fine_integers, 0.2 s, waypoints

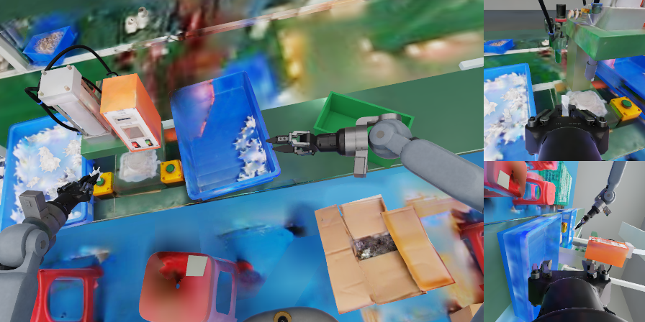R 567 -80 190, 27 94 -21, -10 24 96, 66. L 606 455 143, 78 -21 -58, -27 -96 -1, 13. Camera 152 -35 972, 44 5 -90, -15 -98 -13
56694,-8033,19000,1288,22403,17721,6556,60641,45482,14261,26701,-3693,13724,1327

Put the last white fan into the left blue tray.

56734,-8033,19107,1317,22357,17756,6643,61565,52270,13815,27816,-1530,13652,0
